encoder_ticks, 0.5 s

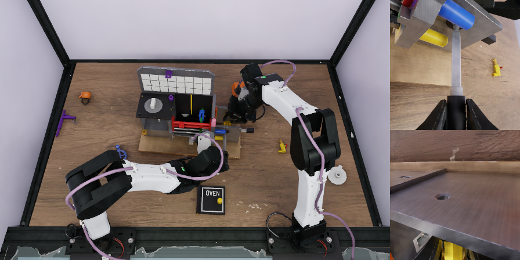R joints 17 118 93 -53 -25 28, 397 -101 90, 6 45 -89, -13 -88 -45, 19. L joints -64 101 50 15 -19 -66, 256 -75 91, 63 -54 -56, -5 -75 66, 17. Camera -178 25 979, 51 -1 -86, 0 -100 1
2238,3393,3109,1445,1768,2369,19,1324,3194,2613,2218,1836,1292,17

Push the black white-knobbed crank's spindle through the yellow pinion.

2244,3410,3139,1430,1770,2348,17,1327,3199,2623,2208,1842,1290,0
